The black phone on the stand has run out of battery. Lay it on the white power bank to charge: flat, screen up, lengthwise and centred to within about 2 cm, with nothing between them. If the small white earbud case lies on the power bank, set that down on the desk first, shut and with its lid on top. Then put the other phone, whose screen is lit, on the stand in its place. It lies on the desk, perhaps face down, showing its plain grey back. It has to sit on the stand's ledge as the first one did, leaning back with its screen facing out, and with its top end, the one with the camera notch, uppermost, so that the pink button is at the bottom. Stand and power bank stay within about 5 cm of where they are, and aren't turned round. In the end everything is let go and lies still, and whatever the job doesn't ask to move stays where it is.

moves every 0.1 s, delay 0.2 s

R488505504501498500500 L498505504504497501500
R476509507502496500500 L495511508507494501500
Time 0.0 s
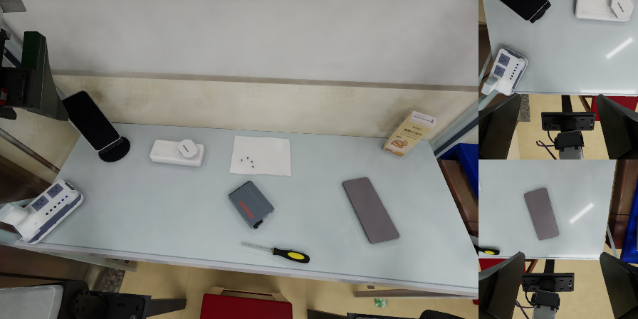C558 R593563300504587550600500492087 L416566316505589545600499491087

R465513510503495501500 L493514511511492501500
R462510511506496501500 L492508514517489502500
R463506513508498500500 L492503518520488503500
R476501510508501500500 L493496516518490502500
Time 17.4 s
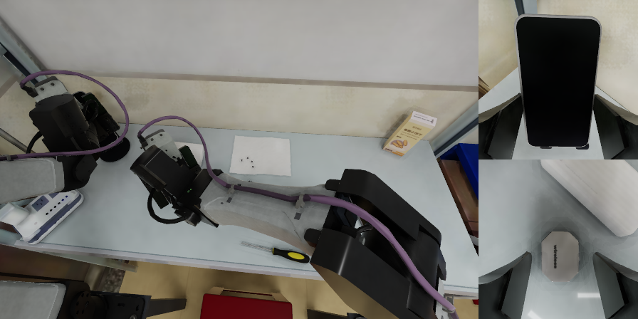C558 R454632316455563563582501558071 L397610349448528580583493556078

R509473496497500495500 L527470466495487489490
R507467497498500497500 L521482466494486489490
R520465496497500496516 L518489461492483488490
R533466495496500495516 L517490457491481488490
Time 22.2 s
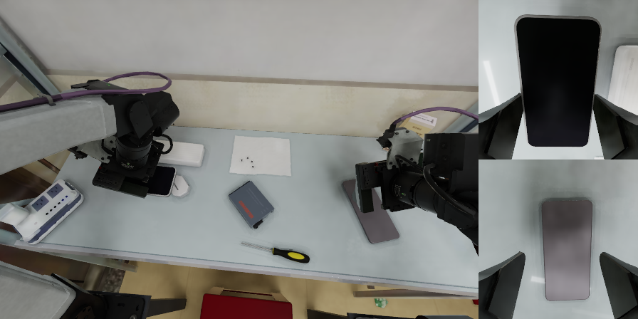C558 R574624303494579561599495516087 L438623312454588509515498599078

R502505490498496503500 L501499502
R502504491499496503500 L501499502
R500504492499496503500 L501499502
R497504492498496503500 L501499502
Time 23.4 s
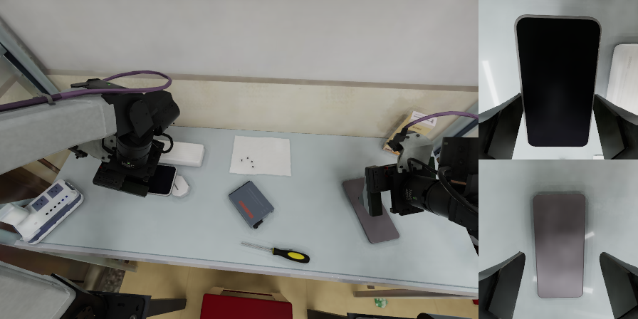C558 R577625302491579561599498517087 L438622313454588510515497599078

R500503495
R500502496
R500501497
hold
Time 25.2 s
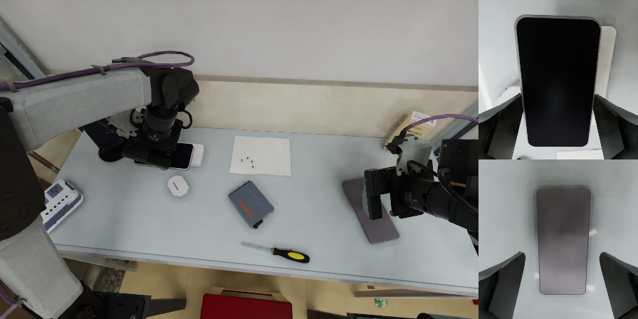C558 R577626300489580559598500518087 L448625333456589513515493599078

R501518504 L505508514
R502518507 L502510507
R502516510503500499500 L500511503
R502515510504500499500 L499512500
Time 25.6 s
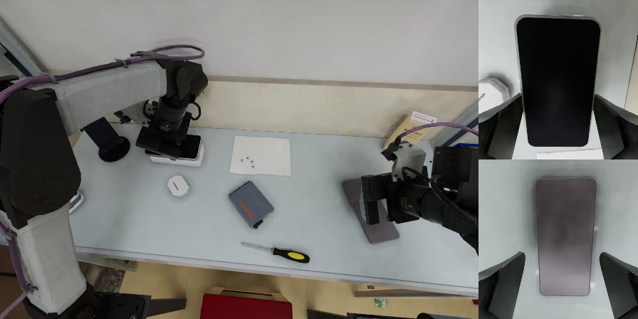C558 R577631298489581557598501518087 L451628341456589513515493599078

R502510509504500499500 L499510500
R502508509504500499500 L499511501
R502508510503500499500 L499513501
R502511508 L499515501
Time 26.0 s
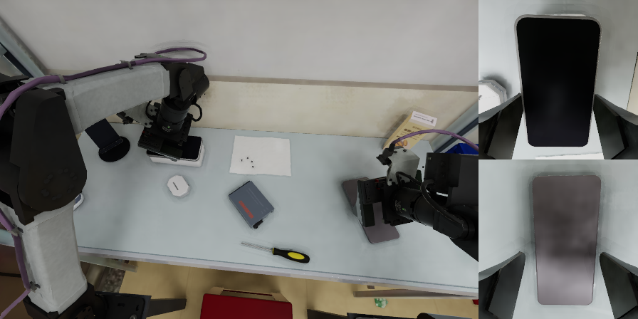C558 R577635298489581557598501518087 L451629341455589512515494599078

R502510506 L499515500
R502509506 L499515499
R502509506503500499500 L499515500
R502508506 L499514500
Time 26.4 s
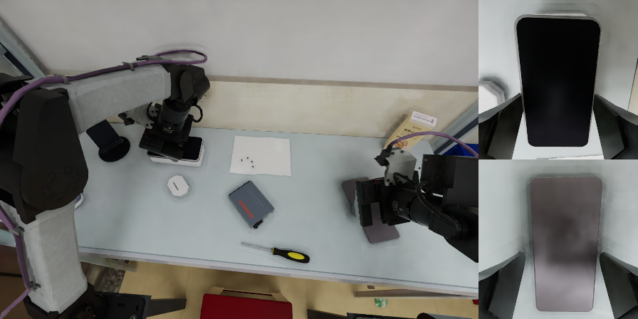C558 R577637299489581558598501518087 L451631341456589512515494599078

R502506505 L499512500
R502503507 L498511499
R502503506 L498510499
R502504505 L498510499
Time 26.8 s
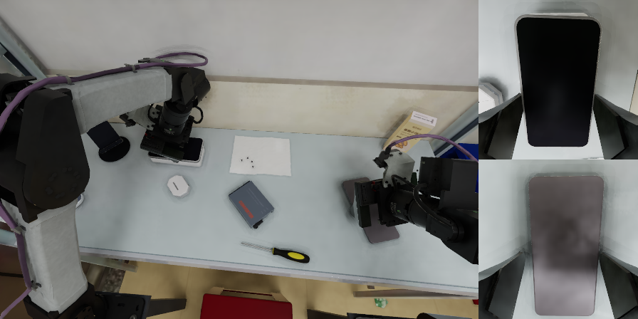C558 R577638299489581558598500518087 L451632341456589512515494599078

R502504505 L498509499
R502503504 L499507499
R501502502 L499504500
R501502500 L500503501
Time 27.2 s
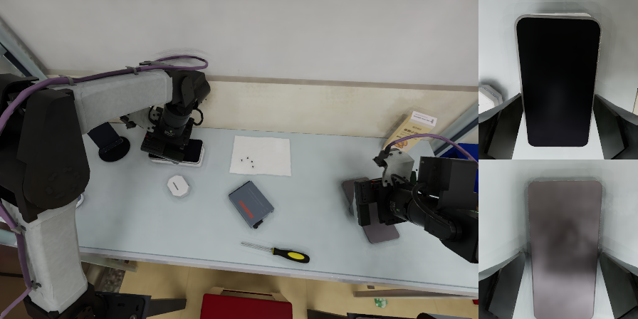C558 R577639300489580559598500518087 L451633341455589512515494599078

R501502499 L500503500
R501502498 L500503500
R501502498 L500503500
R501502498 L500503500
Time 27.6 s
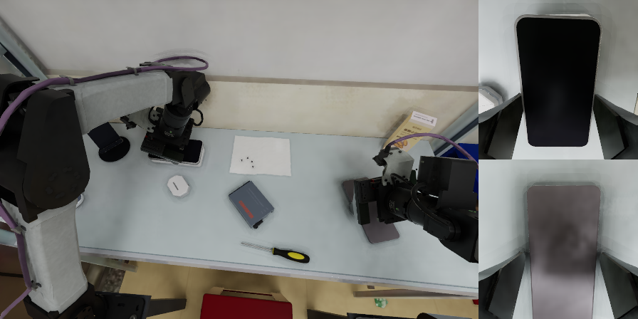C558 R577639301489579560598499518087 L451633341455588512515494599078

R501502498 L500503500
R501502498 L500503500
R500502498 L500503500
R500502498 L500503500
R500502498 L500503500
R500502498499500500460 L500503500500500500514
R500502498499500500460 L500503500500500500510
R500502497499501500460 L500503500500500500509
R500502497498501500460
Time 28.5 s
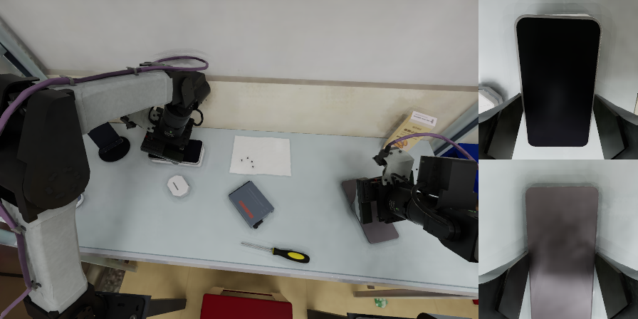C558 R577639301489579561598500518075 L451633341455588512515494599078

R500502497498501500460
R500502497
R500502497 L500498498
R500502497 L500498498
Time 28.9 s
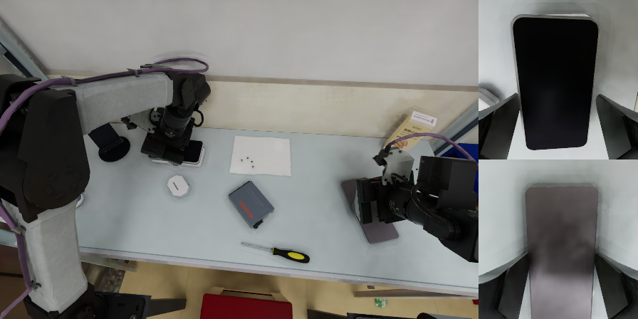C558 R577639301489579561598500518076 L451634341455588514516493599086

R500496497 L500492498
R500490497 L500487498
R501477497 L502475496
R501463498 L505465496
R500452502 L508458494
R497442509504499501490 L509454491
R489442515502499506490 L506463489
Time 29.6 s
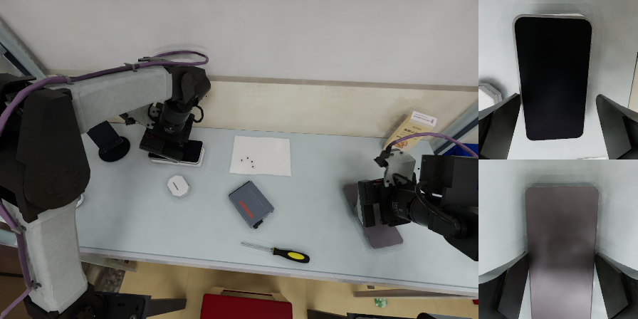C558 R577637298490583555599500517076 L452630342455588513516493598086

R480446514498500510490 L502473489
R469453512493500516490 L499481490
R460461509488500520490 L499484493
R454464507485500524490 L500484496502497499500
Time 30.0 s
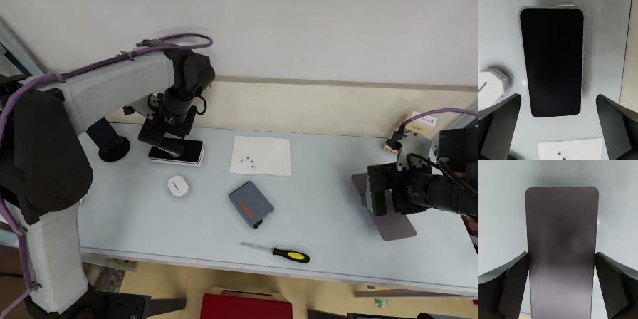C558 R577624300489585552599503516076 L454623341454588513518495598086

R451463506484500525490 L501485497502497499500
R449460506484500526490 L501485498502498499500
R448459504484500527490 L502486498502498498500
R448459502483501528490 L501489498
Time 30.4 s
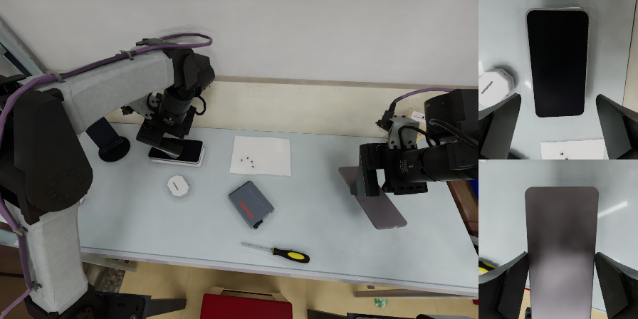C558 R567618303476590537597521512076 L454622340454588511517496598086

R448459501482501528490 L501491499
R447457500481501528490 L501492500
R446456499481501529490 L502494501
R446454498480501529490 L502497501
